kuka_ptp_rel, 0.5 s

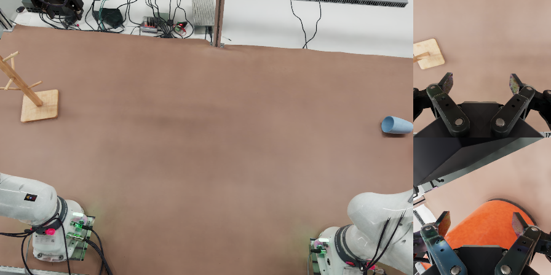R joints -44 42 -29 -96 79 126 -3, 385 -1164 124, 65 -4 -76, -69 39 -61, 84. L joints -5 -1 1 -92 -1 95 -5, 568 496 481, 4 -3 -100, 3 -100 3, 84. Camera -141 -20 1124, 45 2 -90, 10 -100 2

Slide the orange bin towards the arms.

R: PTP_REL {A1 -3.72, A2 10.24, A3 1.80, A4 14.73, A5 -4.12, A6 -8.38, A7 -2.40}
